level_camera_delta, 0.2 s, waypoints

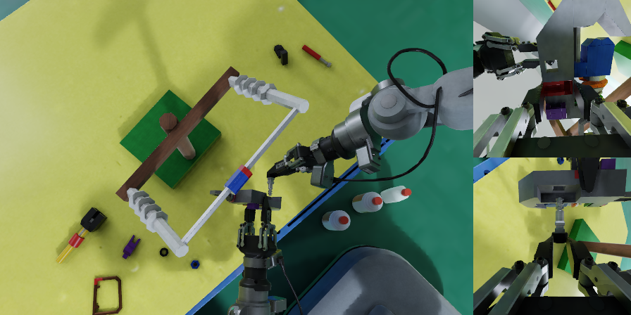R 85 804 120, -69 68 -23, -72 -69 12, 19. L 48 789 58, 5 0 100, -70 71 3, 34. Camera 957, 0 98 19, 100 0 0

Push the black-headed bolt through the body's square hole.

R499501494499499500481 L500500500500500500466
